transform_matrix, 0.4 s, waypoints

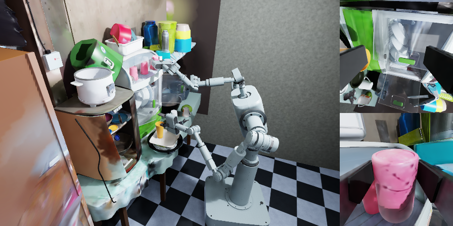R 813 -419 700, 53 -84 5, -83 -54 -14, 65. L 707 -8 347, 78 -61 -14, 16 -2 99, 88. Base. Camera 462 1326 1238, 11 -85 -52, -99 -13 0
right matrix: -0.149 -0.832 0.534 0.813 -0.034 -0.536 -0.844 -0.419 0.988 -0.143 0.052 0.700; gripper: 0.065
left matrix: 0.608 0.159 0.778 0.707 0.790 -0.024 -0.612 -0.008 -0.079 0.987 -0.140 0.347; gripper: 0.088
base: 0.000 0.000 0.000

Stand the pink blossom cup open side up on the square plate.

right matrix: -0.148 -0.832 0.534 0.810 -0.039 -0.535 -0.844 -0.416 0.988 -0.146 0.047 0.711; gripper: 0.061
left matrix: 0.608 0.157 0.778 0.707 0.790 -0.022 -0.613 -0.008 -0.079 0.987 -0.138 0.347
base: 0.000 0.000 0.001
